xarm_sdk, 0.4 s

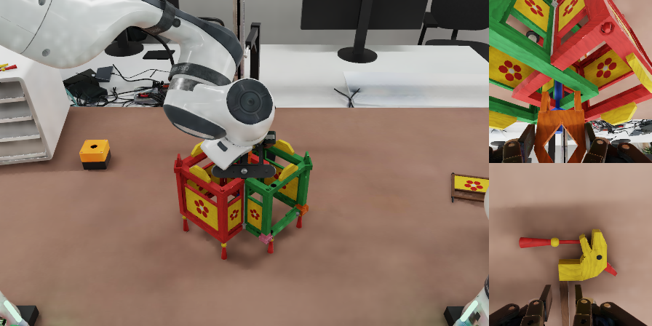R 291 -832 26, -27 2 -96, -6 -100 0, 26. L 311 2 277, 70 4 -72, -4 100 1, 56. Camera -502 0 817, 81 -1 -59, 0 -100 1
right.set_servo_cartesian([291.1, -831.9, 26.0, -179.9, 15.8, -3.2])
right.set_gripper_position(264)
left.set_servo_cartesian([310.7, 1.5, 276.9, 179.2, 44.2, -178.2])
left.set_gripper_position(557)

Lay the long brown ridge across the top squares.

right.set_servo_cartesian([287.3, -831.1, 19.0, -180.0, 15.0, -3.1])
right.set_gripper_position(258)
left.set_servo_cartesian([315.4, -6.6, 269.8, 180.0, 44.9, -177.7])
left.set_gripper_position(158)
